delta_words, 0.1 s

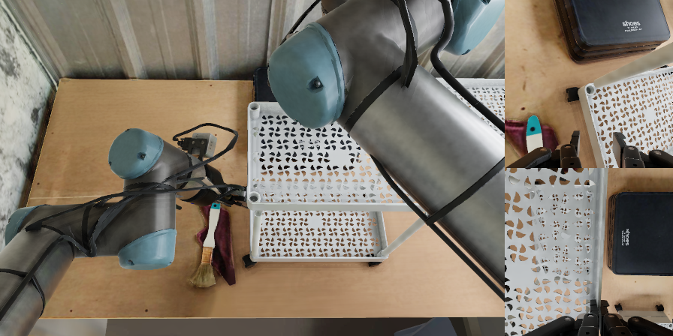R 182 533 394, 27 96 0, -1 0 100, 4. L -16 771 322, 47 87 12, 86 -42 -28, 40. Camera 878, 2 89 46, 100 -2 0

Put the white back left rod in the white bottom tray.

R right 0 close 4 L left 9 up 16 away 11 tipaway 12 cw 11 tipright 6 close 1
